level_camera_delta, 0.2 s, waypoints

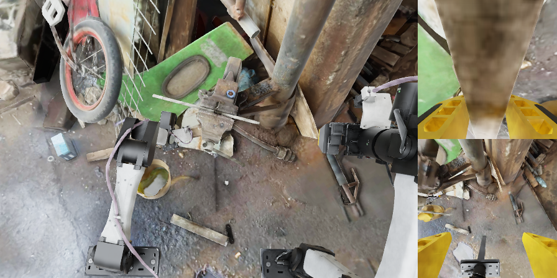R 310 562 218, 2 89 45, 100 0 -4, 94. L -164 1135 437, 3 94 35, 26 33 -91, 40. Camera 1269, 0 93 36, 100 0 0

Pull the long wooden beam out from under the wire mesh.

R500500500 L510470518506499498460
